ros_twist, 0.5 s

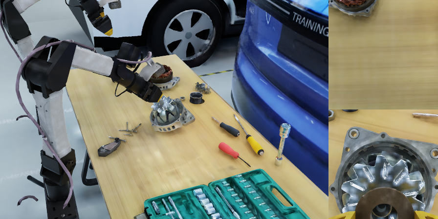R 373 9 153, 73 22 -65, 29 -96 1, 35. L 270 272 321, 49 0 -87, 0 -100 0, 94. Camera 27 -1041 759, 29 80 -52, 94 -34 0

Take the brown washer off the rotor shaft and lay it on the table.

right_twist: {linear: {x: -0.020, y: -0.109, z: -0.026}, angular: {x: -0.10, y: 0.22, z: -0.05}}
right_gripper: {position: 0.016}
left_twist: {linear: {x: 0.000, y: 0.000, z: 0.000}, angular: {x: 0.00, y: 0.00, z: 0.00}}
left_gripper: {position: 0.094}
